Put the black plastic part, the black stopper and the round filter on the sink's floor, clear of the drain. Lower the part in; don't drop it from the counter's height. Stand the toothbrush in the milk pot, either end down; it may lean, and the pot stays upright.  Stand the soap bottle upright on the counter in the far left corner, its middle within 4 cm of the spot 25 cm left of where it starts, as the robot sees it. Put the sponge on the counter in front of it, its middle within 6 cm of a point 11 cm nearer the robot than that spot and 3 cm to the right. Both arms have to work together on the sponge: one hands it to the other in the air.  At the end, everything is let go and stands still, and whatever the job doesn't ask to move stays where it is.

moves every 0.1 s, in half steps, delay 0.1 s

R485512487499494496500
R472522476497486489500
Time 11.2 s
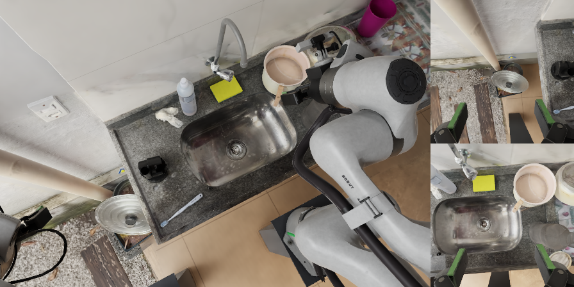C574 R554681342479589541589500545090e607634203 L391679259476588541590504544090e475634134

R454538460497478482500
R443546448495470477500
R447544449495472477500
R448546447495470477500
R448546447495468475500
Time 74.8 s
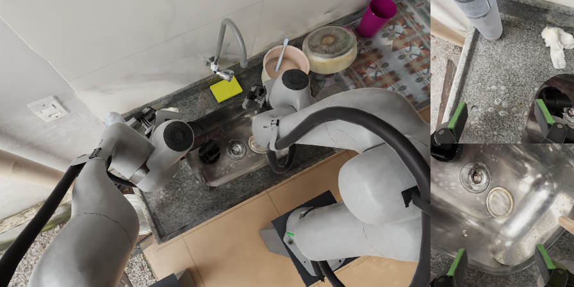C574 R549760346499600500545501589090e575609272 L452740317467593517568511572090e450612212

R525416495499514496500 L547514467495522488500
R525410495501514496500 L549514465495524488460
R525408495501516496500 L555516465494526487460
R527398496499518496500 L564522460492530485460
R523416499499514496500 L550514468495524488460
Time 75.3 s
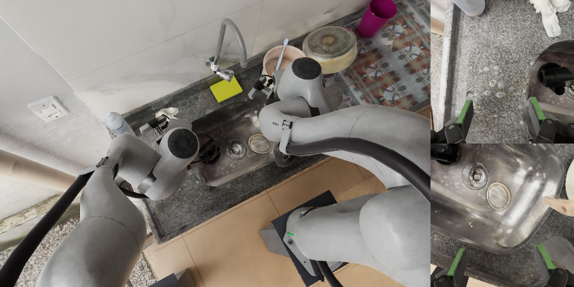C574 R552746345499600500554501584090e580608257 L462745310476596513579511561073e451612211

R523410501501514496500 L552518469497524489468
R525406502499516496500 L555520467495526488477
R527396502499520496500 L565526462494530485487
R524414504499516496500 L552520471495524488500
R524410504499516496500 L554522471495524488500
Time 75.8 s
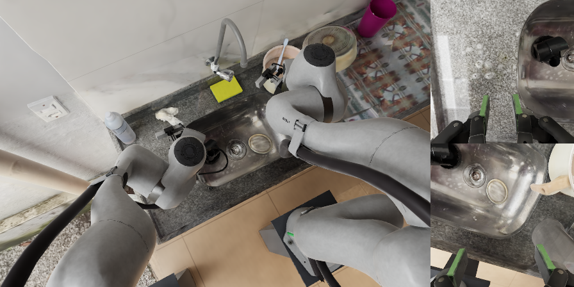C574 R555731345498600500563501578090e584609244 L473750303484598510588510547035e452612211

R525408502499516496500 L555526472495526488500
R528398503499518496500 L563532468494530487500
R524416504499514496500 L550526476497524491500
R525414502499516496500 L550526476497524491500
R525420502497516495500 L547524479497522491500
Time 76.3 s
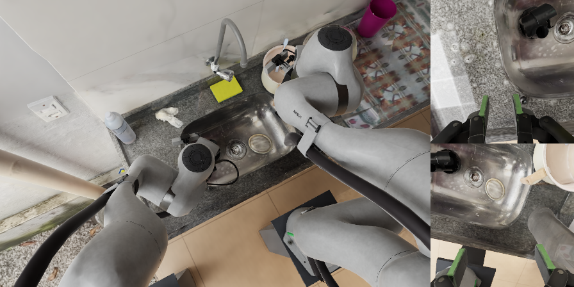C574 R558716346498600501570501572090e586611235 L483755296491599505594507533036e454612212

R525422502497516495500 L547524479497522491500
R524426504497514495500 L542522482497520491500
R520440502499510496500 L531518489501516492500
R518450502497508495500 L525514493500514494500
R519456500497508495500 L520512496502510494500
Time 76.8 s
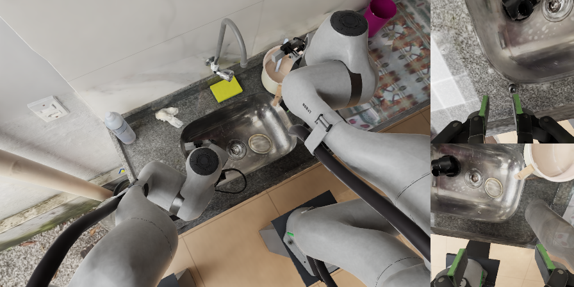C574 R560705346498600501575501566090e586612231 L491759291496600501598504521036e457613214

R519460500497508495500 L520508498502510494500
R518462502497506495500 L517508499502508494500
R518464502497506495500 L516508501504508495500
R516464501497506495500 L516508503504508495500
R516466501497506495500 L516508501504508495500
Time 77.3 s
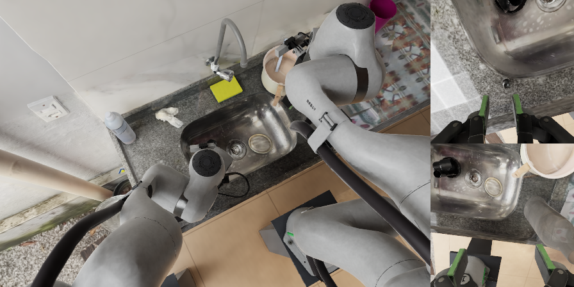C574 R561701346498600501577501563090e586613230 L494761289497600499599503516036e457614215

R516470501497504495500 L511506504504506495500
R515476501497504495500 L506502506503504497500
R515480501 L503500509
R515484501 L501500511
R515484501 L501500511
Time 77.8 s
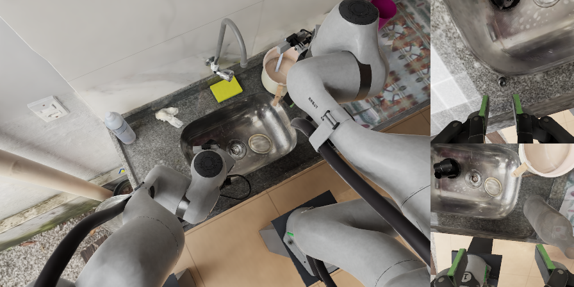C574 R561699346498600500578501562090e586613229 L495761288498600498599502514036e458614216

R515484501 L501500511
R510486501 L501500509
R506490502 L500500506
L499500504
hold
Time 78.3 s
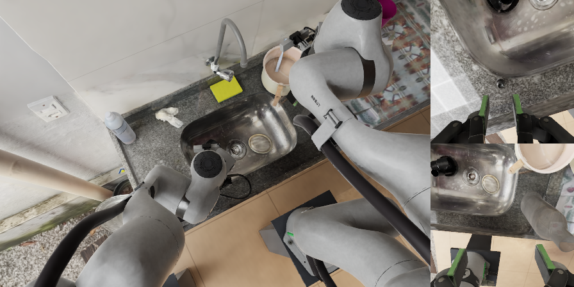C574 R563697346500600500579500561090e586613229 L496761289499600500599501513036e458614216

R496504499
R494504498
R496504501
R497504501
hold
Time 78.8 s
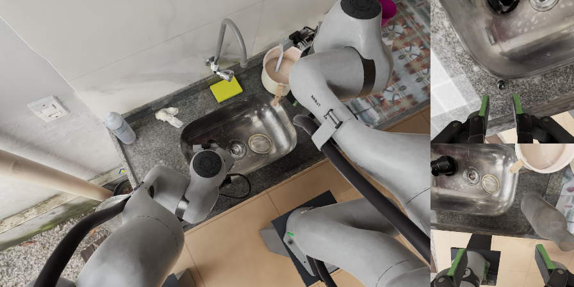C574 R563697346500600500579500561090e587613230 L496761290499600500599501513036e458614216

hold
hold
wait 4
L500508500
L500518500
L500534500
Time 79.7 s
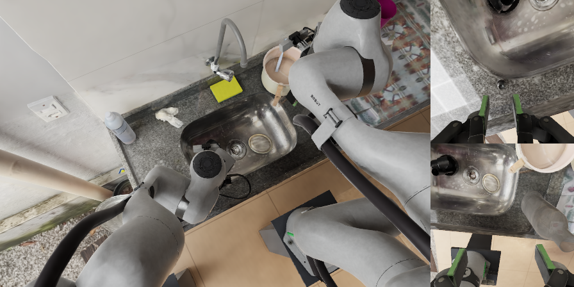C574 R563697346500600499579501561090e587613230 L496762289499600500599501513036e458615217

L501544503
L501538503
L501536504
L503532505
L504528508
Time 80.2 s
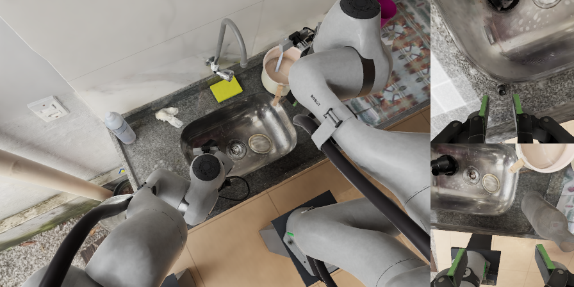C574 R563697346500600499579501561090e587613230 L495768289500600500599500513036e460617221

L503526509
L503518509
L503518511
L503518511
L505520512
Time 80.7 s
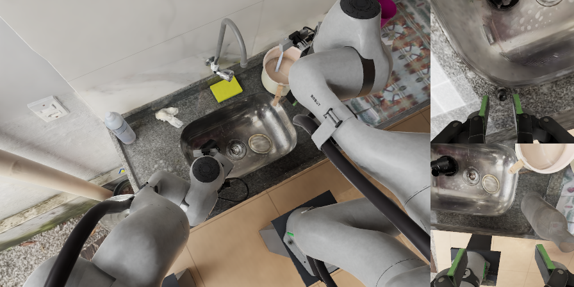C574 R563697346500600499579500561090e587613230 L495771288500600500599500513036e461618223

L505516512
L505512512
L504508514
L504504514
L505502512
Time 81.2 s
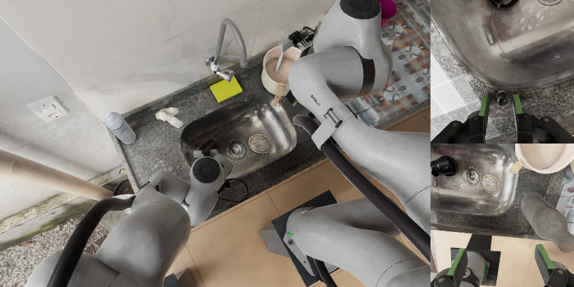C574 R563697346500600499579500561090e587613230 L495774289500600500599500513036e461619225

L504502508
hold
hold
hold
L499498496
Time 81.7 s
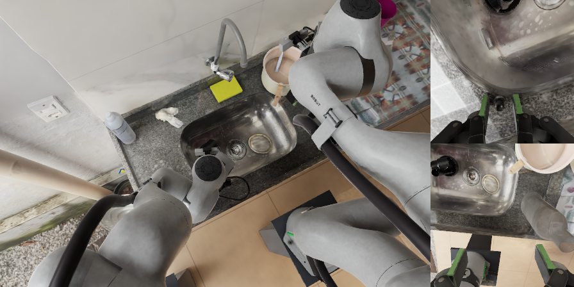C574 R563697346500600499579500561090e587613230 L496774290499600500599500513036e462620226

L499498497
L499498497
L499498497
L499498497
L499498497
L499498497
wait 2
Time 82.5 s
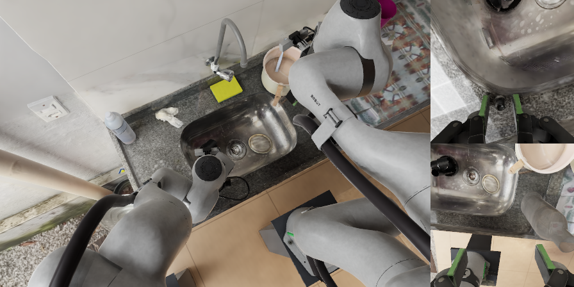C574 R563697346500600499579500561090e587613230 L496774290499600500599501513036e462620226

hold
L500496500500500500464
L500496500500500500464
L501496498500500500467
L501498498500500500477
L499498497501500498486
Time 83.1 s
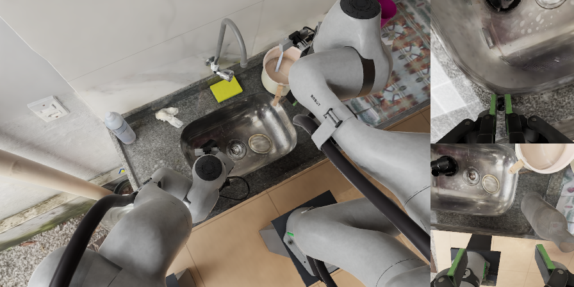C574 R563697346500600499579500561090e587613230 L496774290499600500599501513013e462620226

L499498497501500498486
L499498497501500498486
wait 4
L499480497
L501460498
L501442498
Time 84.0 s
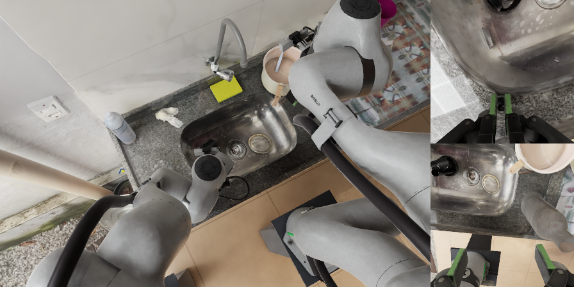C574 R563697346500600499579500561090e587613230 L496773290500600500599500514013e461619224

L499430497
L497446495
L496466494
L496486492
L498498493
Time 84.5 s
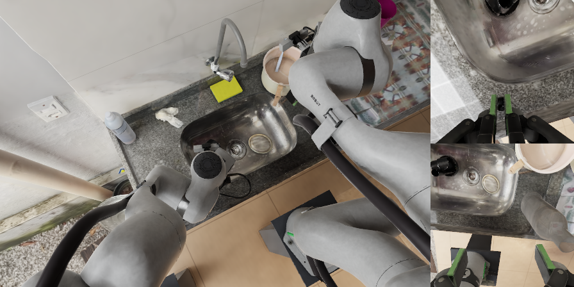C574 R563697346500600499579500561090e587613230 L496763290500600501599500514013e459615218

L499504496
L499504496
L501502498
hold
hold
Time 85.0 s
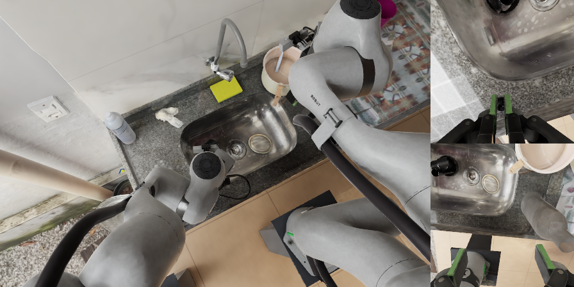C574 R563697346500600499579500561090e587613230 L496764290500600500599500513013e458615218

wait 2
L515502526499496502490
L527500547499492502490
L544502571500488500490
L555506589500484500490
L561512596499482502490
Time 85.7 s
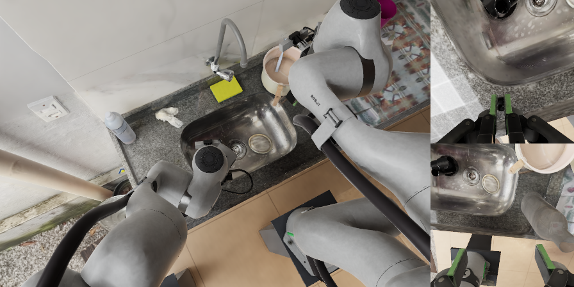C574 R563697346500600499579500561090e587613230 L498762294500600500599500515013e459616220

L550518573499484502490
L552524574499484502490
L551528577499484504490
L553526584499482504490
L549550581501484504490
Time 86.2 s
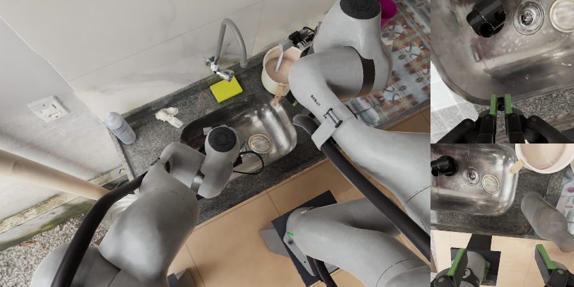C574 R563697346500600499579500561090e587613230 L507762307501600500597499523013e463622228

L543574575501484504490
L531578559501488504490
L521592540501490504490
L514600530503492505490
L511608525505494504490
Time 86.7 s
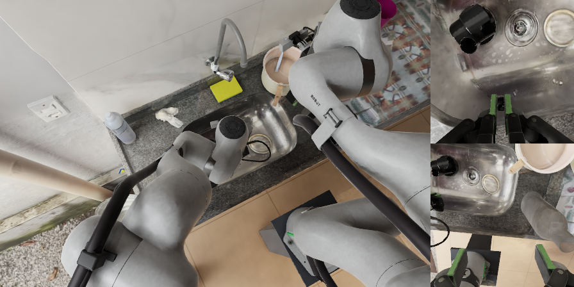C574 R563697346500600499579500561090e587613230 L513772314501600497596500528013e468630238

L509590524507496504490
L508592521507496504490
L508594521507496504490
L508602521510496503490
L506590521510498503490
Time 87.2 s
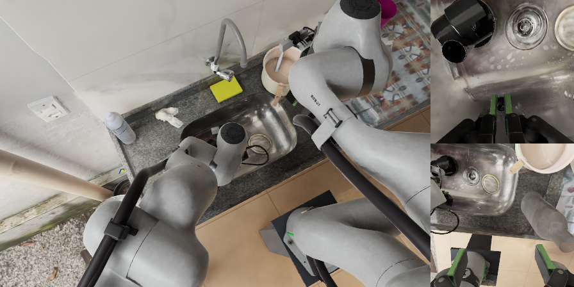C574 R563697346500600499579500561090e587613230 L513787314501600496596500529013e471639245

L506596521509498505490
L506594521509498505490
L505592523509498505490
L505574523510498503490
L505566523508498502490
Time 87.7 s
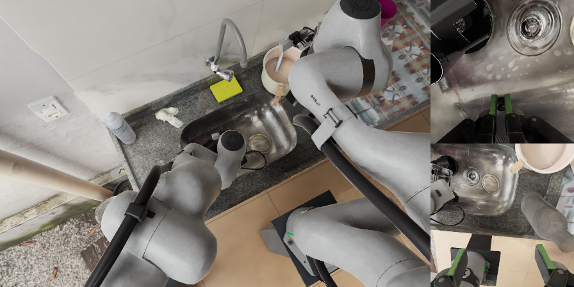C574 R563697346500600499579500561090e587613230 L514802313501600496596500530013e475649250

L503558522508498502490
L503554522507498504490
L501550521510498503490
L501546521510498503490
L502536520510498503490
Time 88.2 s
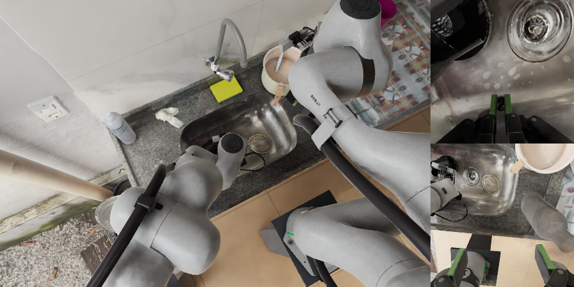C574 R563697346500600499579500561090e587613230 L514810314501600496595500530013e476655253

L502532520509498505490
L502532520509500505490
L501532517509500505490
L501536517507500504490
L501532517508498502490
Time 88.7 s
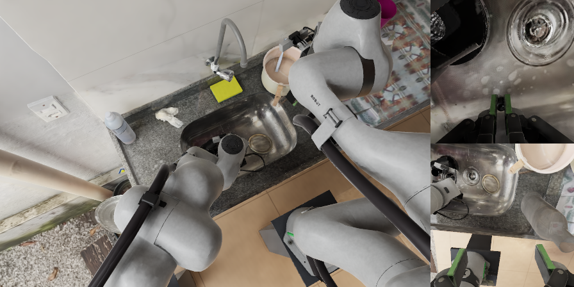C574 R563697346500600499579500561090e587613230 L514813314501600496595500530013e477658254

L501528517510498503490
L501522517510498503490
L499518516507498504490
L499516516507498504490
L499516516507498504490
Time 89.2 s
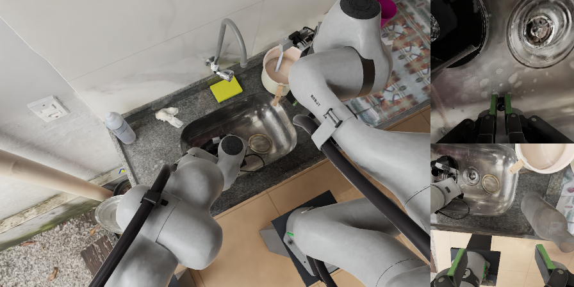C574 R563697346500600499579500561090e587613230 L514815314501600497595500530013e478659255

L500514513507500504490
L501512509
L501508504
hold
hold
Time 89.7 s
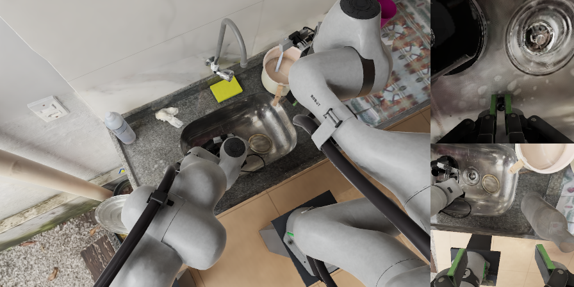C574 R563697346500600499579500561090e587613230 L515817316499600500595501530013e479661255

L497496501
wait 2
L499498497
L499498497
L499498497
L499498497
L499498497
L499498497499500497516
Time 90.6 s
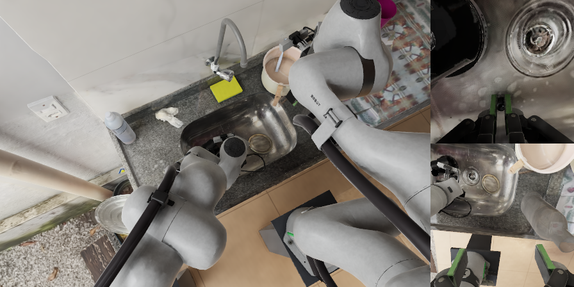C574 R563697346500600499579500561090e587613230 L514817316499600500595501530013e479662255

L499498497499500497516
L501498496499500497516
L501498496499500497508
L504498495
L504498495
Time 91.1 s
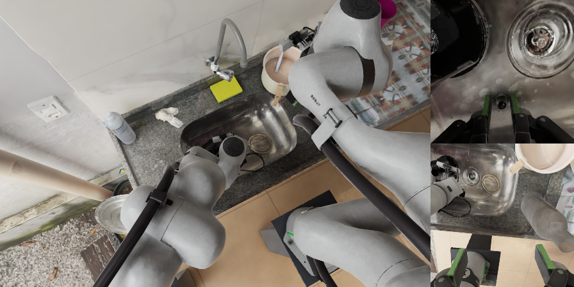C574 R563697346500600499579500561090e587613230 L514817317499600500595501531029e479662255

L501498496
L499498496
L499498497
L499498497
hold
L498480499
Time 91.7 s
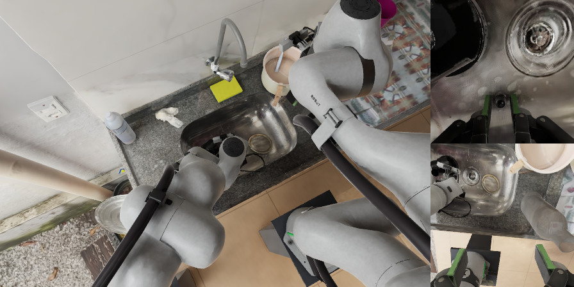C574 R563697346500600499579500561090e587613230 L514817316500600500595500530029e478661255

L498462499
L498426499
L499396497
L496364492
L494342487
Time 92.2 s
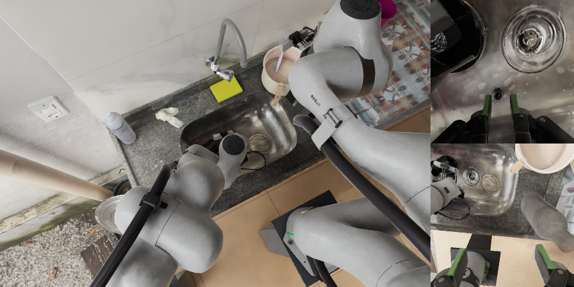C574 R563697346500600499579500561090e587613230 L515808318501600502595499530029e477655253

L491330482494500504500
L490326480494498504500
L490344480493492502500
L490364480494486500500
L488402484492474498500
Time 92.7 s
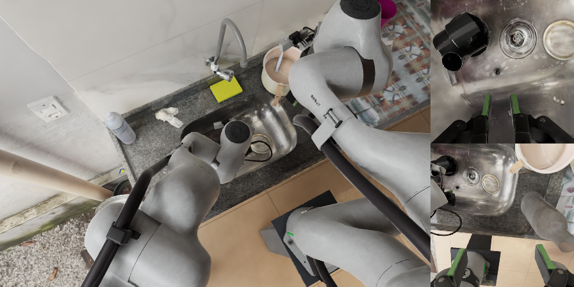C574 R563697346500600499579500561090e587613230 L515779319500600502595499530029e472637242

L489434488491462495500
L490462492489450494500
L492478498488444492500
L493484502488440492540
L494484504488440492540
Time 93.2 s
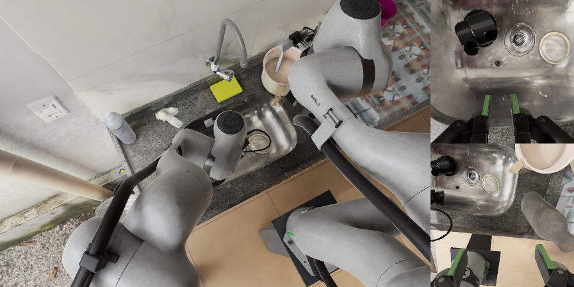C574 R563697346500600499579500561090e587613230 L513768319505600500584496554032e468629237

L496482507488440492540
L497480510488440492540
L496478511488438492540
L496478511488438492531
L496476513488438492522
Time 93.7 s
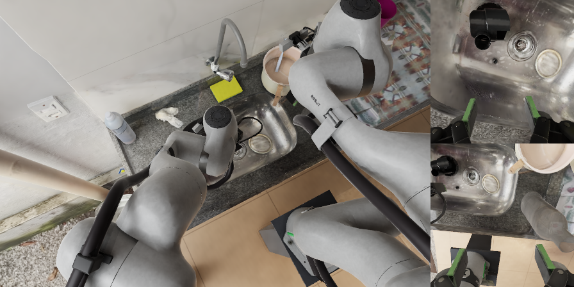C574 R563697346500600499579500561090e587613230 L511766321511599498563494577073e466629237

L498476512488440492513
L498476512488440492500
L498478512488440492500
L498478512489440490500
L498478512489438490500
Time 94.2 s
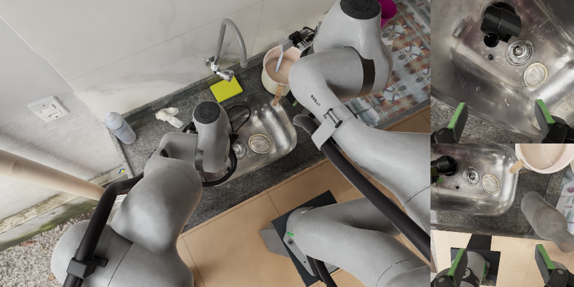C574 R563697346500600499579500561090e587613230 L510763324518598499532495594090e465628236

L497480516491440489500
L496482520491440489500
L493486529496440486500
L491490539501440485500
L491496548507442483500
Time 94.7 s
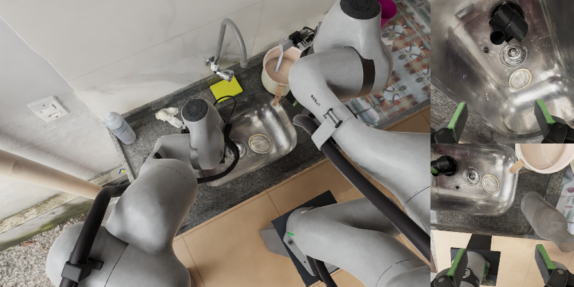C574 R563697346500600499579500561090e587613230 L508760328526597503494498600090e464627236

L491500554510442482500
L492502556510444482500
L493506559511444480500
L497510562511444480500
L496514564511444480500
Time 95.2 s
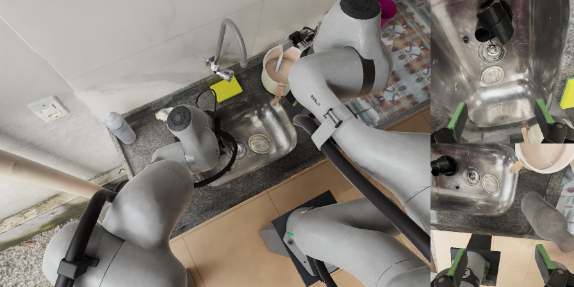C574 R563697346500600499579500561090e587613230 L504759336532593519465493593090e462628237

L497516566509444480500
L498518571509444478500
L504530583509452480500
L509542595508458482500
L516558600506472487500
